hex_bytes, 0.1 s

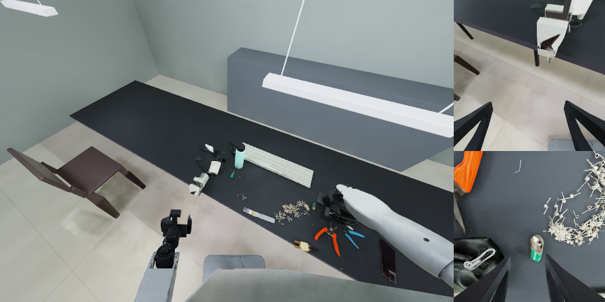R 538 863 244, 1 100 -2, -84 1 55, 41. L -237 780 170, -7 63 78, 99 13 -1, 89. Base. Camera 916, 0 80 60, 100 0 0

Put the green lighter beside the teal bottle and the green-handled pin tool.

80080080080080080087480080080080080080001E800800800
